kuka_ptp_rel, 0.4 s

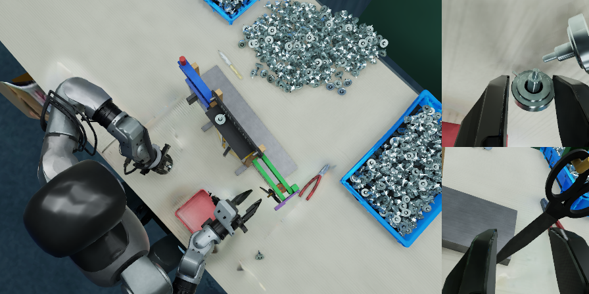R joints 8 -28 19 -30 5 11 -24, 275 -176 93, 99 -5 -13, -1 -95 30, 28. L joints -73 59 -82 -35 88 -54 -29, 169 47 18, 14 -34 -93, 93 38 0, 24. Camera 201 -133 1013, 11 12 -99, 72 -69 0

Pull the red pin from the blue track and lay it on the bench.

R: PTP_REL {A1 1.17, A2 0.95, A3 -0.57, A4 3.80, A5 -2.00, A6 -7.30, A7 -2.37}
R: GRIP(27.6)
L: PTP_REL {A1 -0.04, A2 -0.14, A3 0.04, A4 0.32, A5 -0.65, A6 -0.03, A7 -0.20}
L: GRIP(38.0)
